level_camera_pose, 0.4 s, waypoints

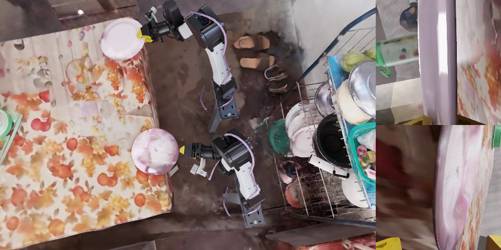R -15 1308 164, -95 31 9, -31 -95 1, 51. L -208 1201 650, -95 16 -28, 17 98 -4, 10. Camera 1646, 0 98 21, 100 0 0
R496827291405531509469405501051 L448800413405516472517598496010

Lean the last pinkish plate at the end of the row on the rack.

R488829293405530512470405498052 L447797413405514472514599501000
